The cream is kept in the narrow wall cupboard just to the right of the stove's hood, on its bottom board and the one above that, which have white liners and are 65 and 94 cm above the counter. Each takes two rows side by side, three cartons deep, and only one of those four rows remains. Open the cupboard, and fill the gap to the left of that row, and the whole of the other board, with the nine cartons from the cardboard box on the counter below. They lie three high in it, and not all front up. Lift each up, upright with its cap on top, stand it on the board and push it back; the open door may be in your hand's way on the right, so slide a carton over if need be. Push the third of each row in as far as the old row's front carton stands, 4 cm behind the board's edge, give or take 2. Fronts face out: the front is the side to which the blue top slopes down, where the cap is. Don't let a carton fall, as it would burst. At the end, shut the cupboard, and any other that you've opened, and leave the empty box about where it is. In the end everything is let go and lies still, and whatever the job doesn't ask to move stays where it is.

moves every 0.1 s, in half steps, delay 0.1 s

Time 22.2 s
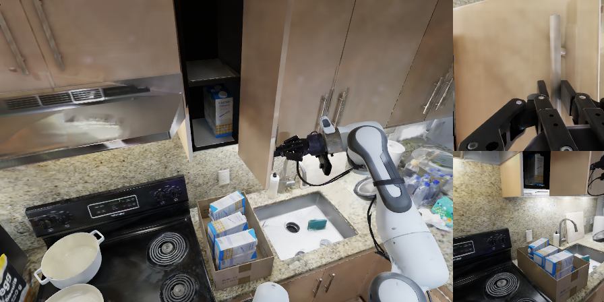C535 R543632442406532513486501401031e599656322

R569524466500512484500
R556572439501516475500
R524616414502516468500
R497636399505516465500
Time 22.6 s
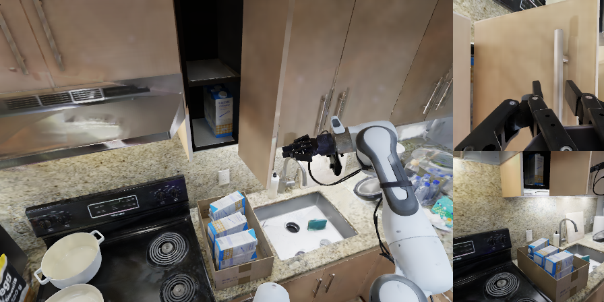C535 R553638440411540520479504402032e598656316

R473642397509514464500
R459644399509512464500
R449644400508508462540
R446642403508506462540
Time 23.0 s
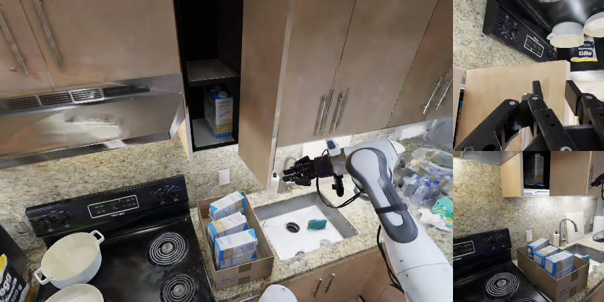C535 R551658429422556527475511404035e595656298

R441640406508504460540
R437638409508504460540
R428636414505500457531
R422634420504498455522
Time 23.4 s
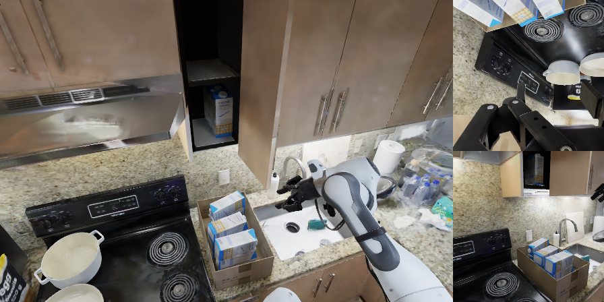C535 R543678418435571528477517404073e589657284

R413632435503494451513
R406632447500492448500
R406634462498492447500
R410638475493492446500
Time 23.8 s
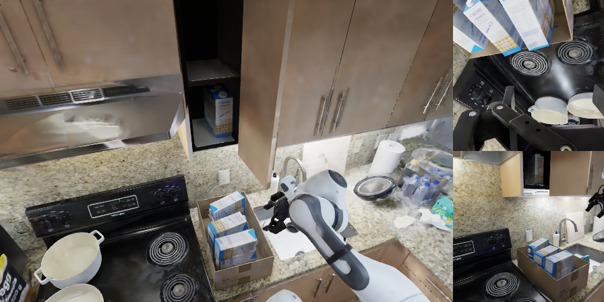C535 R530696412453584525490523403086e583653280

R418640496490488443500
R421640514488486443500
R431624542486482444500
R443610564484478442500
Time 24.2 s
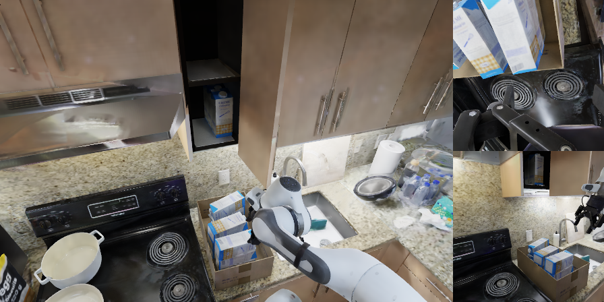C535 R516714413474595519506522403086e577640292

R463586591483476445500
R480566614483474447500
R499548615487476454500
R509536606488480464500
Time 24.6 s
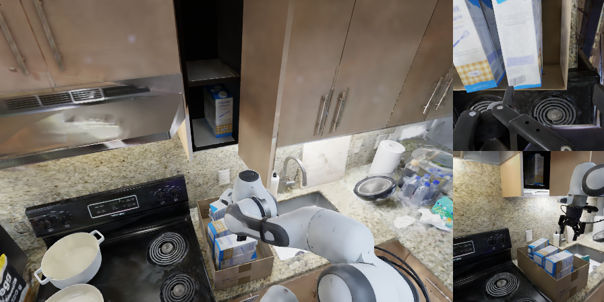C535 R508724426496599511526512404086e563623316

R515524569492490477500
R518516536492496488500
R519512509495500495500
R517510493494502502500
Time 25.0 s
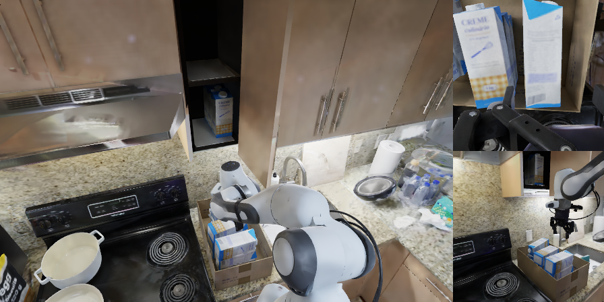C535 R508726436507599509533507406086e549617329

R513508486495504504500
R510508483495504505500
R508506483495504504500
R506506484497502503500
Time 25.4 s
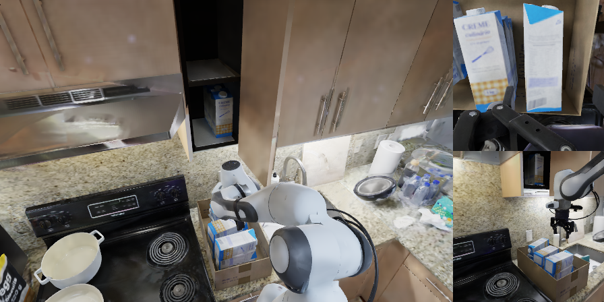C535 R509727437506599508532506405086e548617329

R504504484
R502502485
R501500489
R502498493
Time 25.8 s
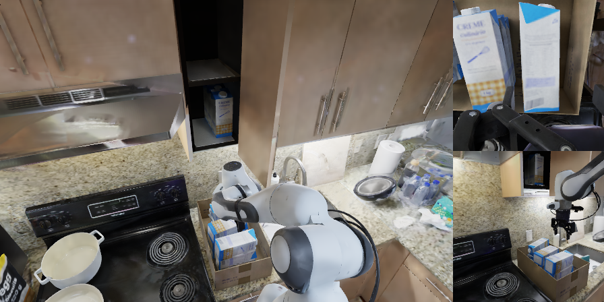C535 R509728435505600507531505405086e549617329

R501496496
hold
hold
hold
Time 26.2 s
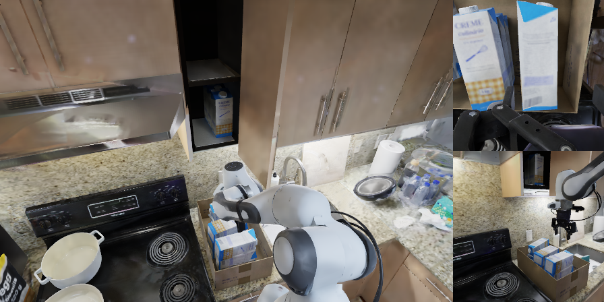C535 R509727434505600507531505405086e550618328

hold
hold
R502502501
R503502503
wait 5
R502540514495500497500
R503580526491500496500
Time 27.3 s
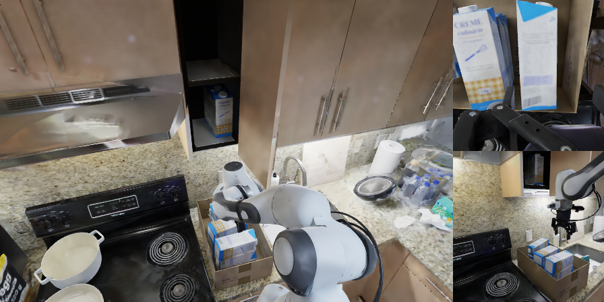C535 R510728434505600507532505405086e547617330

R502618531488498501500
R504640538490496503500
R509630533496496507500
R518616528502496508500
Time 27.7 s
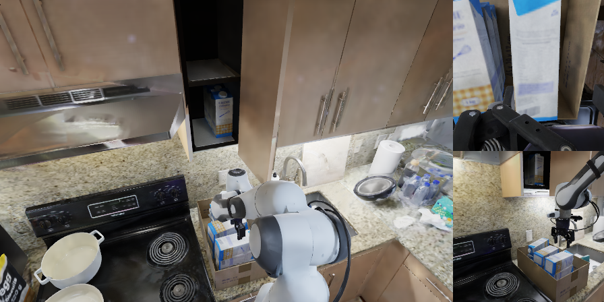C535 R509746434498600497533497405086e533617338

R518590526505498509500
R515570525505498509500
R511554524505498509500
R507544525505500511500
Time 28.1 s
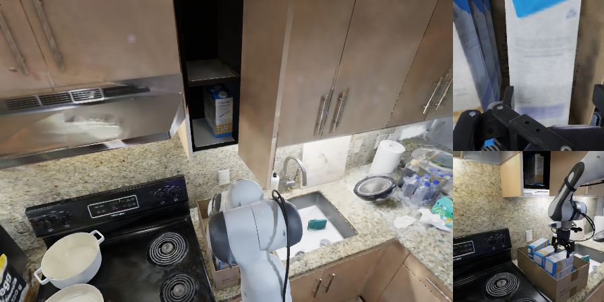C535 R510759434492600494534497406086e514619346

R502534529505500511500
R500534523503500512500
R502538516501500510500
R503546510498500509500
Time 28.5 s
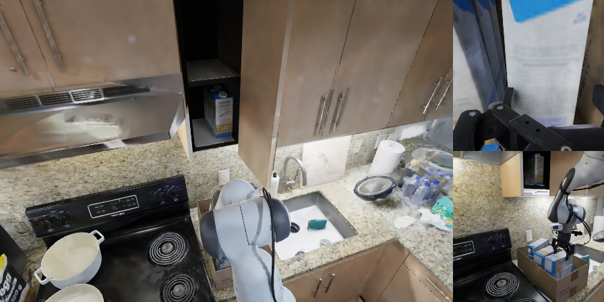C535 R509761437483599497534502406086e510621350

R504550501495500505500
R505556495493500504500
R509554487492500500500
R512552482491500496500
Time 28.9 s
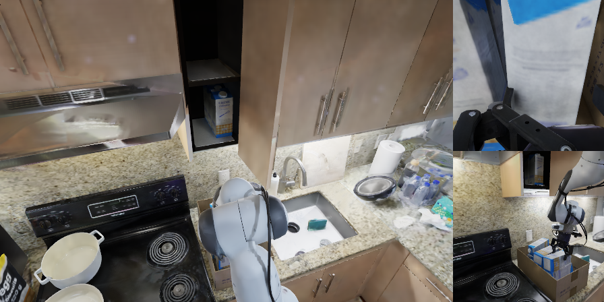C535 R508762440477597499533507406086e509623352

R512550476490500493500
R513550473490500493500
R515550471490500493500
R514550469490500493500
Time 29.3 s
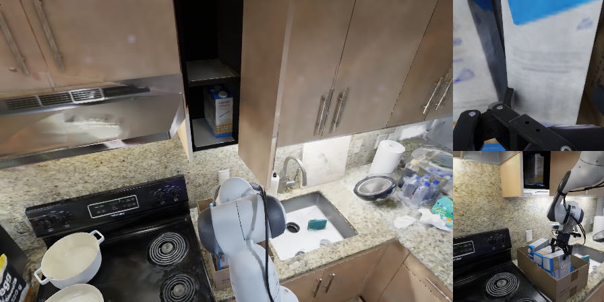C535 R508763441477597499533507406086e508623353

R516550469490500493500
R516548469490500493500
R516548467490500493500
R522514469490500493500
R529480471490500493500
R536446473490500494500
R538416481493504496500
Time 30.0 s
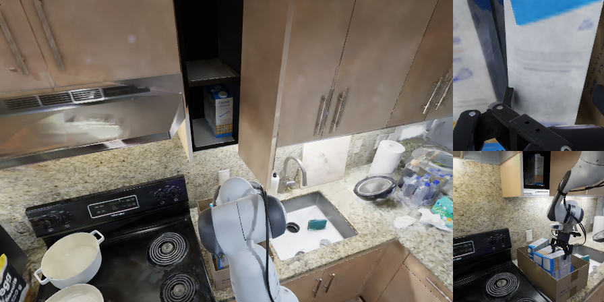C535 R510761439480598495536503407086e510622352

R526428491498506501500
R504446493501508504500
R490468493502506506500
R500500500500500500500
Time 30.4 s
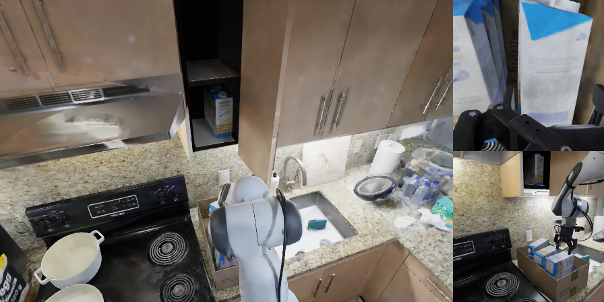C535 R515754438481598493536500407086e516620348

R500500500
hold
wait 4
R496510501501500504500
R492520500500500506500
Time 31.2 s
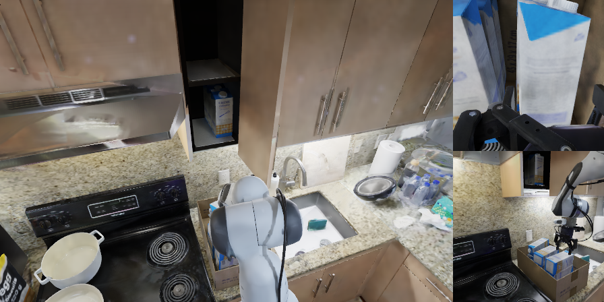C535 R515755438481598493536500407086e516620349

R489532499500502508500
R491538498500502508500
R492542500500502508500
R494542502500502508500
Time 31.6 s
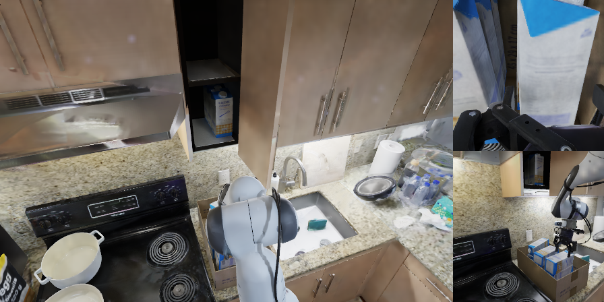C535 R512759437477597493536501407086e513621351

R495540504500502508500
R495540504500500508500
R496534507500500506500
R496530509502500506500
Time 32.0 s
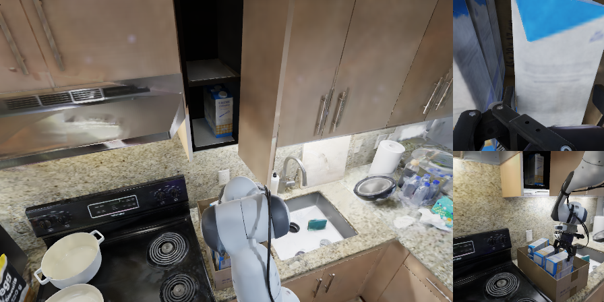C535 R511765435473596492536502407086e510623354

R495522512
R497518511501502504500
R499512513
R501506512
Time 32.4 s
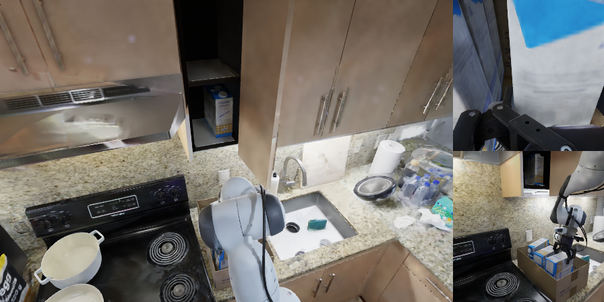C535 R510768435471595491535502406086e508625357

R501504512
R501502512
R501500512
R501500512
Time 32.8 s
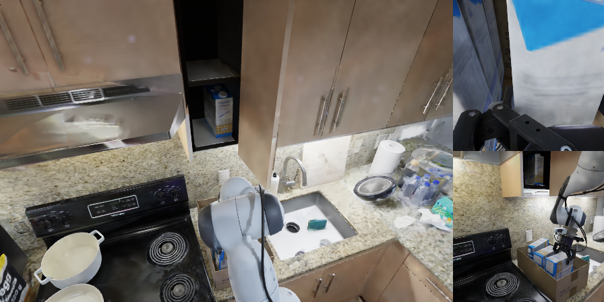C535 R510768435471595492535503406086e508625357

R501502510
R500502506
hold
hold
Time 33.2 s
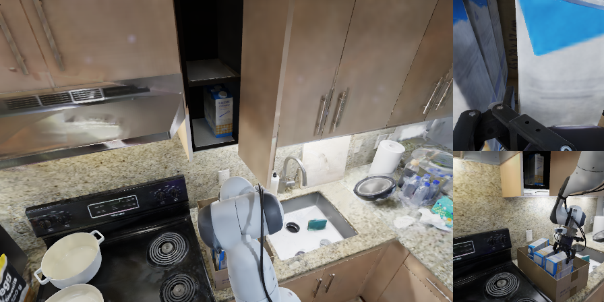C535 R510768437471595493535503406086e508626358

hold
hold
hold
R499498498501500502460
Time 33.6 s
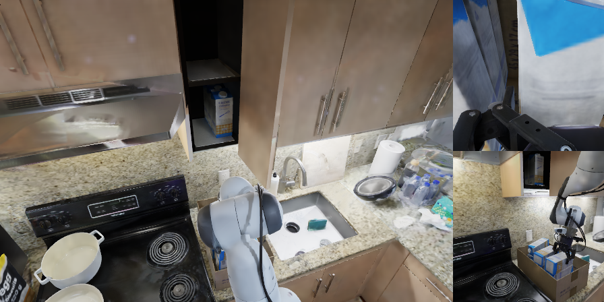C535 R510768437471595492535503406086e508626358

R499498498501500502460
R499498498500500500460
R500498500500500500460
R499500498500500500460
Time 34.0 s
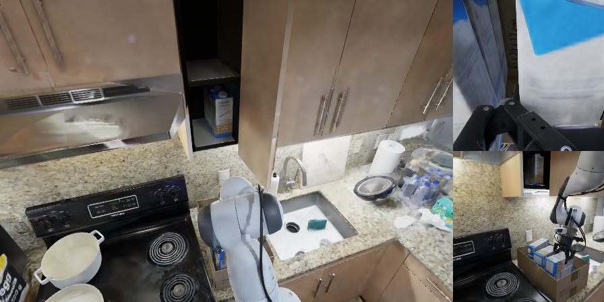C535 R510768437470595492535503406068e508626358

R499500498500500500460
R499500498500500500460
R499500498500500500460
hold
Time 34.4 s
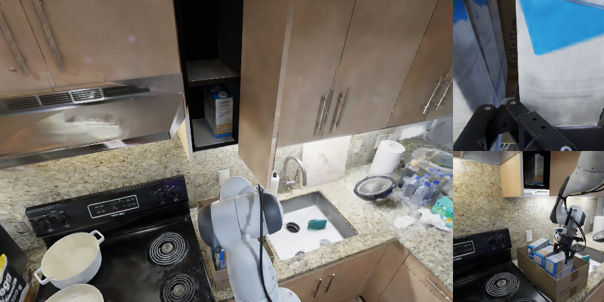C535 R510768437470595492535503406067e508626358

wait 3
R499472498
R499444498
R499446498
R498448501
R492452502
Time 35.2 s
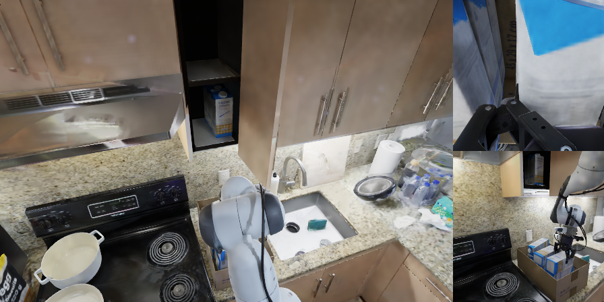C535 R512766437472595491537502407066e509625357

R490456501
R487458499
R487458499
R486462502503504503490
